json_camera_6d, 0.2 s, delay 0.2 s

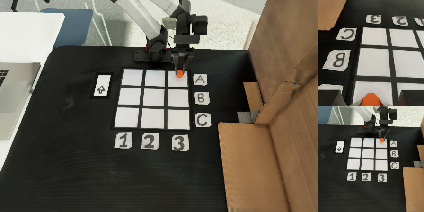R 89 -144 852, -2 99 11, -100 -2 -5, 26. Camera 699, 1 -51 -86
{"arm": {"position": [0.089, -0.144, 0.852], "rotation": [0.044, 0.107, -0.993, -0.999, -0.019, -0.046], "gripper": 0.026}}

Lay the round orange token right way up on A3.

{"arm": {"position": [0.085, -0.135, 0.853], "rotation": [0.002, 0.005, -1.000, -1.000, -0.030, -0.002], "gripper": 0.000}}
